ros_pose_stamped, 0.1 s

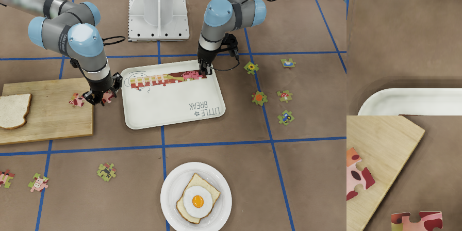R 428 -201 54, 0 0 -100, -59 81 0, 51. L 303 163 17, 0 0 -100, 99 11 0, 0. Camera 852 -40 828, -41 8 -91, 8 100 5
right_pose: {position: {x: 0.4276, y: -0.2011, z: 0.0545}, orientation: {x: 0.310, y: -0.951, z: 0.001, w: 0.002}}
right_gripper: {position: 0.0511}
left_pose: {position: {x: 0.3027, y: 0.1634, z: 0.0173}, orientation: {x: -0.666, y: -0.746, z: 0.000, w: 0.000}}
left_gripper: {position: 0.0000}

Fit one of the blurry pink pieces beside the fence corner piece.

right_pose: {position: {x: 0.4281, y: -0.1314, z: 0.0492}, orientation: {x: 0.145, y: -0.989, z: 0.001, w: 0.002}}
right_gripper: {position: 0.0409}
left_pose: {position: {x: 0.3027, y: 0.1635, z: 0.0172}, orientation: {x: -0.666, y: -0.746, z: 0.000, w: 0.001}}
